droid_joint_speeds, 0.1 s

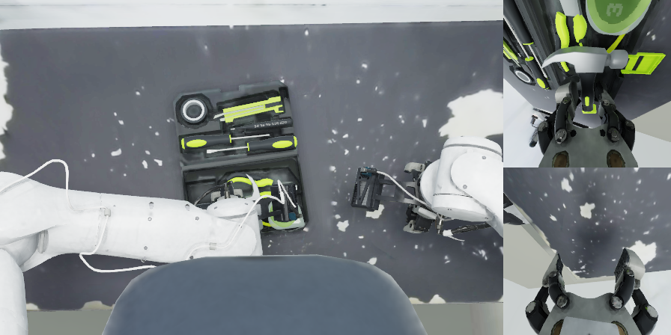R joints 7 -15 -26 -122 -26 -22 68, 287 -303 141, 0 0 -100, 97 -25 0, 100. L joints 20 -75 18 -101 46 15 -76, 295 28 56, 27 6 -96, -96 -10 -28, 29. Camera 183 -12 1067, 19 -1 -98, -4 -100 0

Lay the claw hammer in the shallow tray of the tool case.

[0.00, 0.00, 0.00, 0.00, 0.00, 0.00, 0.00, 0.17, -0.14, -0.04, 0.17, -0.01, -0.08, 0.14, 0.09, 0.64]
